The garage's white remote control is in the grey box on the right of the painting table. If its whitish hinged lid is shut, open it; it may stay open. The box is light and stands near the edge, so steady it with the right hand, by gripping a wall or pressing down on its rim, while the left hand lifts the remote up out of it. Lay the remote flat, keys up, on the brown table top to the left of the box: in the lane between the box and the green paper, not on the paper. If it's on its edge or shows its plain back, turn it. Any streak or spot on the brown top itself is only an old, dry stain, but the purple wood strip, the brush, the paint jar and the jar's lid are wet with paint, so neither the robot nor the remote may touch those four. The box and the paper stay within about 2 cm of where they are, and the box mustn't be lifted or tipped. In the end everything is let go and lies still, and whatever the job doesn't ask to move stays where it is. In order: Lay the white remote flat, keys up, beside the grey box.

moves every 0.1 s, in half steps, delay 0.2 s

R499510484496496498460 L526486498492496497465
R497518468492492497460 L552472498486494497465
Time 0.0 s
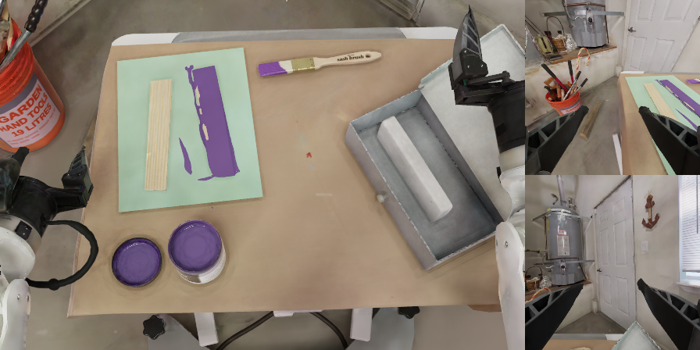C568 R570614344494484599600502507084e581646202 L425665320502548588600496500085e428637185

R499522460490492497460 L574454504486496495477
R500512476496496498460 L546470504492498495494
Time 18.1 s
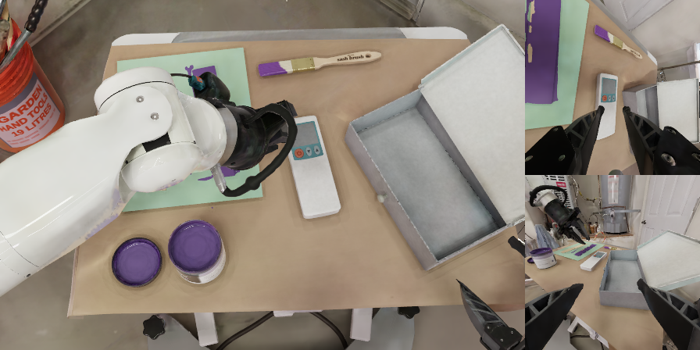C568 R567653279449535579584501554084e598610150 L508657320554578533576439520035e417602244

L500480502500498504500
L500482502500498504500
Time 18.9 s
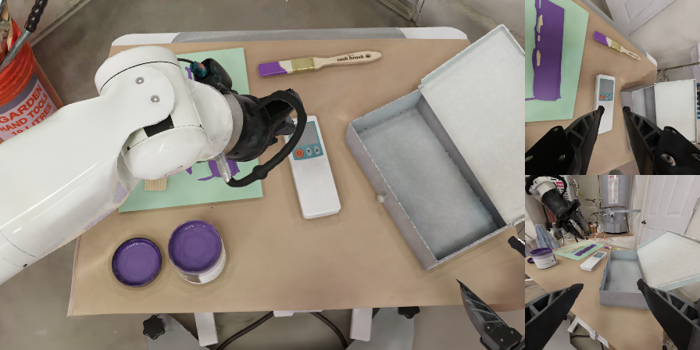C568 R567653279449535579584501554084e598610150 L507652320550580533579442521035e418600246

hold
hold
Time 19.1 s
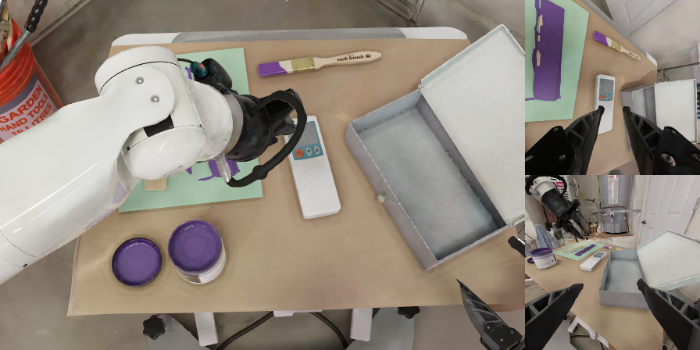C568 R567653279449535579584501554084e598610150 L507652320550580533579442521035e418600246

hold
hold
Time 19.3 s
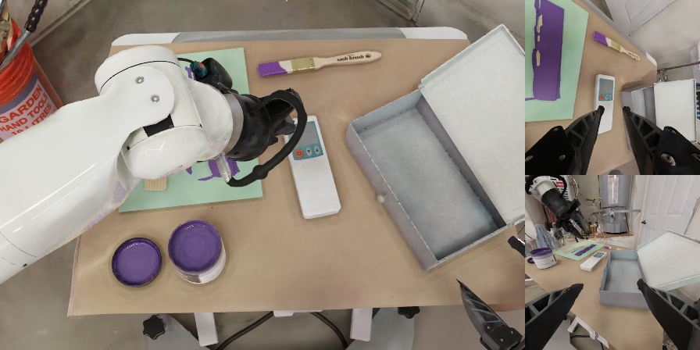C568 R567653279449535579584501554084e598610150 L507652320550580533579442521035e418600246

hold
hold
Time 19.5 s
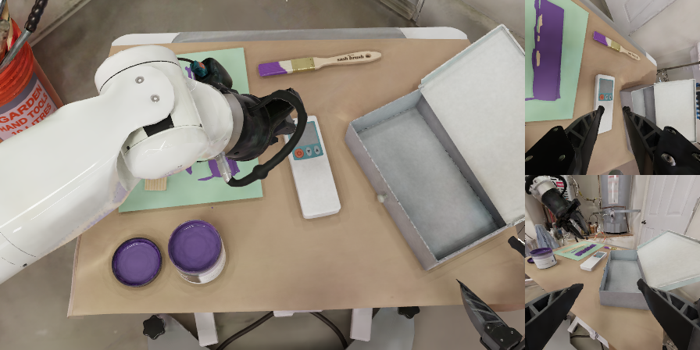C568 R567653279449535579584501554084e598610150 L507652320550580533579442521035e418600246

hold
hold
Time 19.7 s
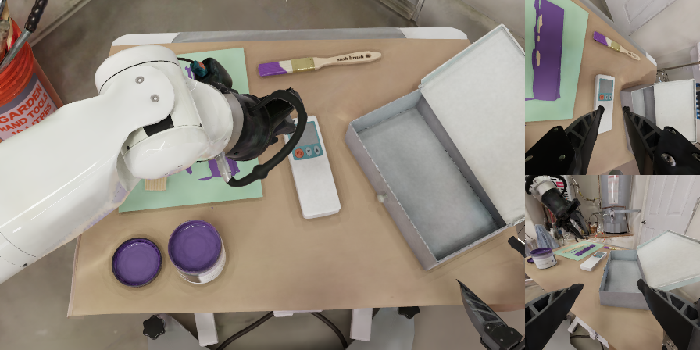C568 R567653279449535579584501554084e598610150 L507652320550580533579442521035e418600246

hold
hold
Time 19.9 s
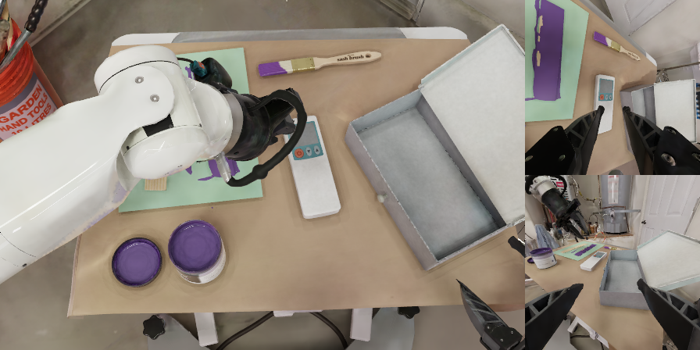C568 R567653279449535579584501554084e598610150 L507652320550580533579442521035e418600246

done
